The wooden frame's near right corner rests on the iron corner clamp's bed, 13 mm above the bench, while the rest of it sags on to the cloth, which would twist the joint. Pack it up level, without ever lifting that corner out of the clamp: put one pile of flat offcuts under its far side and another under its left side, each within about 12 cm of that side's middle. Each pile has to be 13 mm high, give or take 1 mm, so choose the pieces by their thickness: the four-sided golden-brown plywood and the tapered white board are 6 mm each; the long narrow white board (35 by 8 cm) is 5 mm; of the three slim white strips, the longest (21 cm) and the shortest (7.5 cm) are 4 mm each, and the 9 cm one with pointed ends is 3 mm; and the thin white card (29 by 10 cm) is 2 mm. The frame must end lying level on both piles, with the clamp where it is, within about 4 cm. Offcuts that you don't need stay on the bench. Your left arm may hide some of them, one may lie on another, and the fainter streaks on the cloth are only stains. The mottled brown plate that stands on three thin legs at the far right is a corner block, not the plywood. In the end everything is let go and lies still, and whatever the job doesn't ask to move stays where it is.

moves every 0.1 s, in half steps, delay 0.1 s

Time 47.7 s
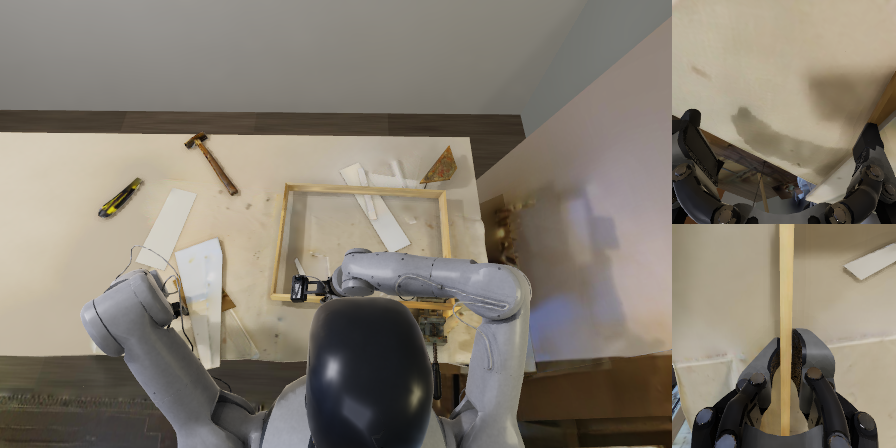C564 R488779327461592499504503600009e577680305 L375789309486599490580517557121e415659287

L516498504
L514498504500496500500
L512498501
L514498504500496500500
L512498503500494500500
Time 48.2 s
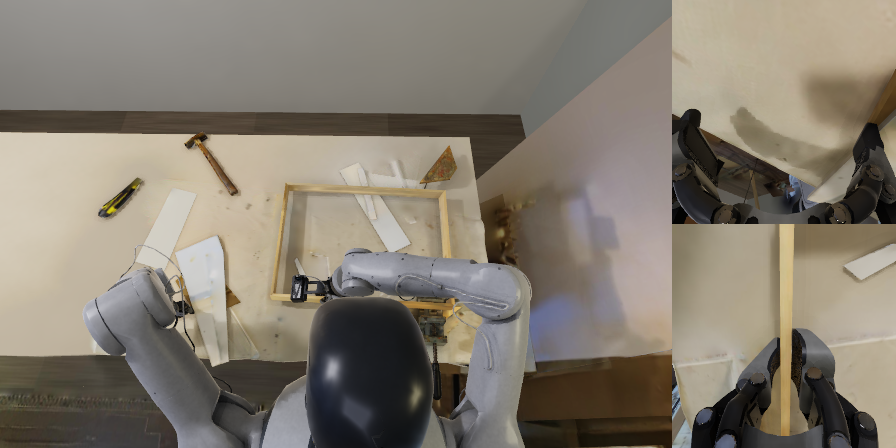C564 R488779327461592499504503600009e577680305 L378789310487599489577517561121e416658287

L512498503
L512498503500498498500
L508498503
hold
hold
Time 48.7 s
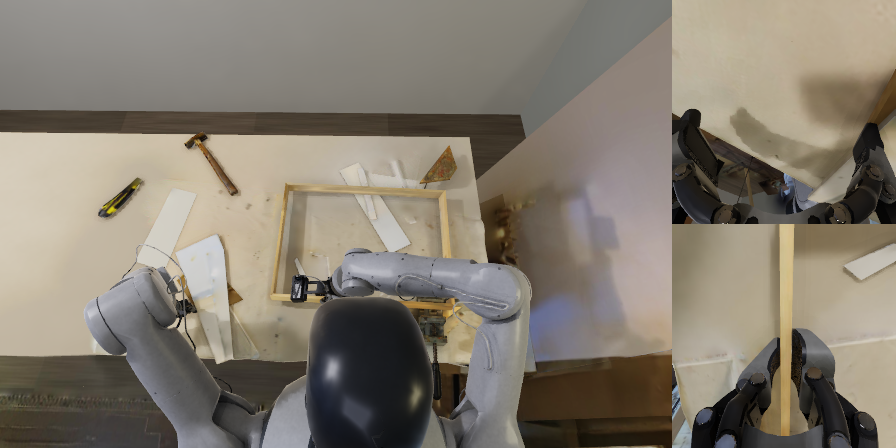C564 R488779327461592499504503600009e577680305 L381789310487599489576517563121e416658288

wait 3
L491500507500498500500
L482500514500496500500
L476500518502494502500
L476502516
L495502513
L509502513500498500500
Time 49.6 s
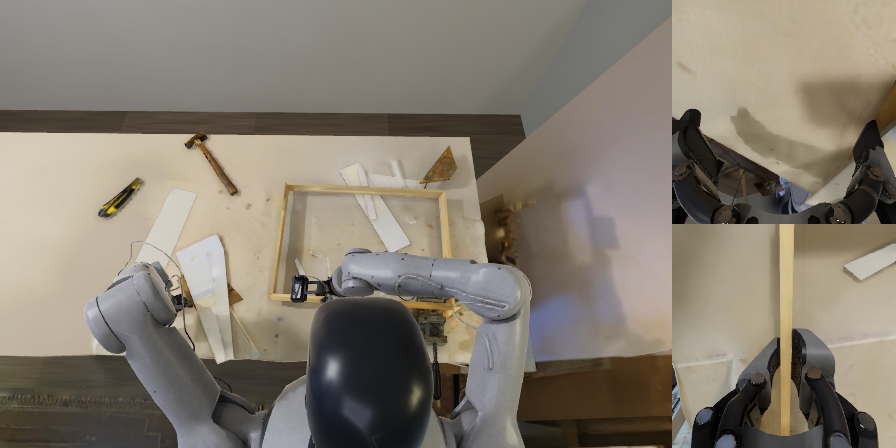C564 R488779327461592499504503600009e577680305 L377788314487599489574517566121e416660288

L520502516
L526500519500498500500
L530500521
L532502524500498500500
L532502524500496500500
